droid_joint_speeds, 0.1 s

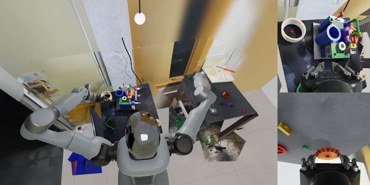R joints -149 -54 48 41 -5 10 -32, 657 -726 44, 34 -61 -72, 83 55 -6, 68. L joints 85 46 -25 -109 -150 41 13, 436 231 195, 23 -50 -84, -10 -87 49, 24. Camera -173 16 1247, 54 -3 -84, -8 -100 -2

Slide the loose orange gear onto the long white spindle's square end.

[0.09, 0.09, 0.02, 0.10, 0.02, 0.11, 0.03, 0.49, 0.00, 0.00, 0.00, 0.00, 0.00, 0.00, 0.00, 0.75]
